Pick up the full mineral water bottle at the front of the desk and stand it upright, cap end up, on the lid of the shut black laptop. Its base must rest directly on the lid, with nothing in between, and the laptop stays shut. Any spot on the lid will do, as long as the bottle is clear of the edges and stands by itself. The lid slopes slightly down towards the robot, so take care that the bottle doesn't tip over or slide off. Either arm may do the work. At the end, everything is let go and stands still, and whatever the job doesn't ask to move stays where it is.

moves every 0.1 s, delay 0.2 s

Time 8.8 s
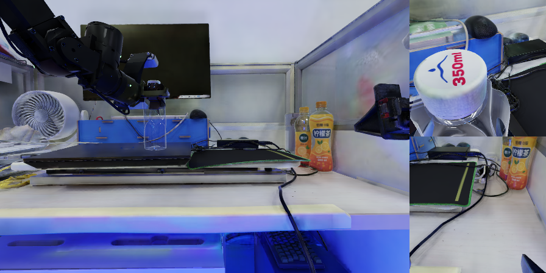C502 R565498322492523597600504507088 L467482381534522591593504464053

L499502500499499500509
hold
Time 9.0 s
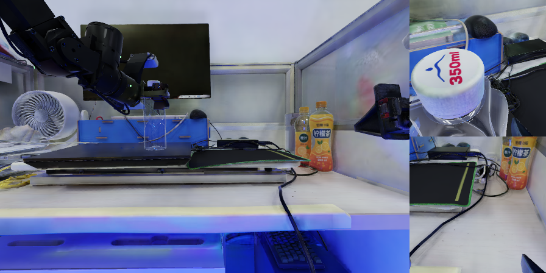C502 R565498322492523597600504507088 L467482381534522591593504464079

hold
hold
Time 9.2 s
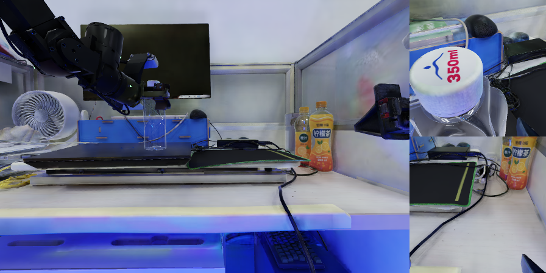C502 R565498322492523597600504507088 L467482381534522591593504464083

L498500496
L497499492
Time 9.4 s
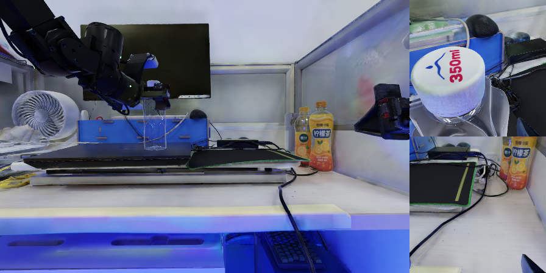C502 R565498322492523597600504507088 L467482381534522591593504465084

L492496481
L489492474
